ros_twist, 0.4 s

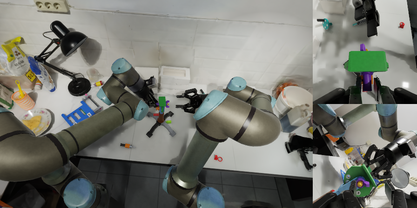R 467 -134 252, -10 99 1, 51 4 86, 53. L 454 -12 237, 2 -49 -87, -100 -9 3, 24. Camera -96 -38 1053, 56 2 -83, 6 -100 2

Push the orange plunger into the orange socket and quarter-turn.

right_twist: {linear: {x: 0.000, y: 0.000, z: 0.000}, angular: {x: 0.00, y: 0.00, z: 0.00}}
right_gripper: {position: 0.052}
left_twist: {linear: {x: -0.002, y: 0.042, z: 0.133}, angular: {x: 0.00, y: 0.01, z: 0.00}}
left_gripper: {position: 0.038}
